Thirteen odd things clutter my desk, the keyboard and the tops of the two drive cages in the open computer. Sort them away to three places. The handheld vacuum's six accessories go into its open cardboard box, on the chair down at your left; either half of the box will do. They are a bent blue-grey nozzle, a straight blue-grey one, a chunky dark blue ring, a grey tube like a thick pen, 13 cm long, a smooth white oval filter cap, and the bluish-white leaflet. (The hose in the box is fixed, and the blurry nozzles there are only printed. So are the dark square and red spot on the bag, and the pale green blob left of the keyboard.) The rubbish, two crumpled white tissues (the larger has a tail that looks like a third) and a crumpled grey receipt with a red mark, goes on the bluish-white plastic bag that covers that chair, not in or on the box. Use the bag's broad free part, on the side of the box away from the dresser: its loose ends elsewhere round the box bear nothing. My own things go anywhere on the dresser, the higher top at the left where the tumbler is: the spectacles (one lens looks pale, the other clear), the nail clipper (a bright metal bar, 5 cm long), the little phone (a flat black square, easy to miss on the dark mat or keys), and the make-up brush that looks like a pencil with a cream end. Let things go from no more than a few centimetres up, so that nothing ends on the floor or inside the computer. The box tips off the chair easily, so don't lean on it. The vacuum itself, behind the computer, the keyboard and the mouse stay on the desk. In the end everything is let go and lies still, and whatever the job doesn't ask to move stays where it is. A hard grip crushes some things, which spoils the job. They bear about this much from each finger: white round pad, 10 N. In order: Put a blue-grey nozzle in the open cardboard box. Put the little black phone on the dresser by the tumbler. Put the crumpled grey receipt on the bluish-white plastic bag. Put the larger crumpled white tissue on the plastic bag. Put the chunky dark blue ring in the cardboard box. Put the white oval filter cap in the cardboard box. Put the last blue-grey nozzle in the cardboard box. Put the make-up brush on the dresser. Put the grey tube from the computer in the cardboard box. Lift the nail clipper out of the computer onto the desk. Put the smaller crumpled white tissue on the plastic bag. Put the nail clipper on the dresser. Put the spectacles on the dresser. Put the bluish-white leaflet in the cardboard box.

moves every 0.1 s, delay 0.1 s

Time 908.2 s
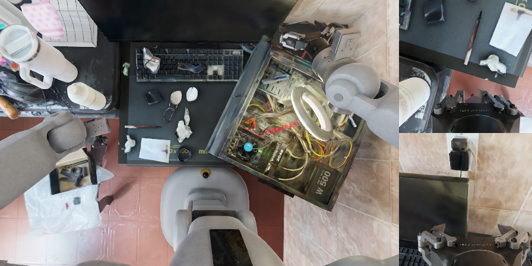C587 R573668341488559580599499516102e635579223 L419721262501600507527506404029e390576209

L524495526499500500500e530487538
L524497527
L524500527499500500500
L524501526e531495533
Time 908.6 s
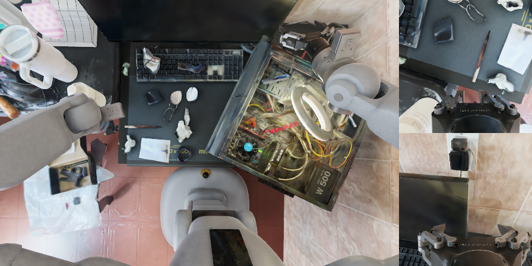C587 R573668341488559580599499516102e635579223 L428720271501600506527505404029e398573220

L523500528499499500500e536492533
L522500528
L522501528
L524501527499500500500e533500526
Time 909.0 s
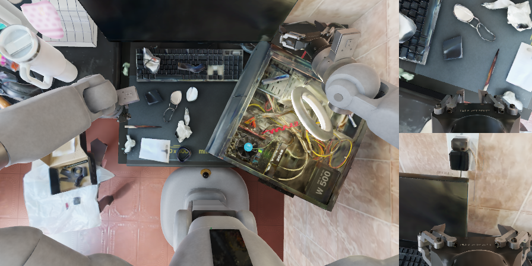C587 R573668341488559580599499516102e635579223 L440720282502600503528503404029e411572234

L524501528e538499526
L522501529
L512501517
L512500515499500500500
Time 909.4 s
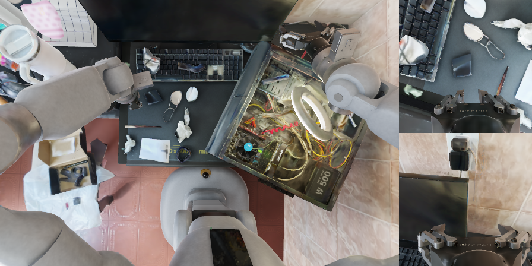C587 R573668341488559580599499516102e635579223 L449721292502600502528502404029e423573243

L513500515e526500513
L515500517e529498513
L507500512
L503505507
